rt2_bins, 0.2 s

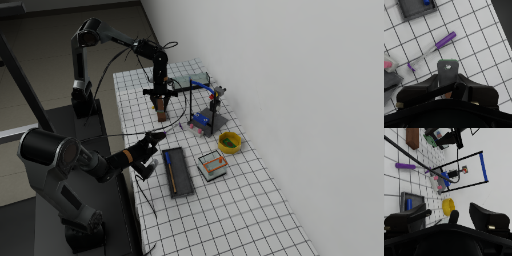R 255 -83 135, 82 50 -28, 39 -14 91, 81. L 308 141 94, -11 -26 -96, -93 38 0, 29. Camera 199 -694 836, 20 67 -72, 96 -28 0

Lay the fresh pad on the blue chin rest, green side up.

0 128 128 128 128 128 128 48 113 94 135 94 154 153 255
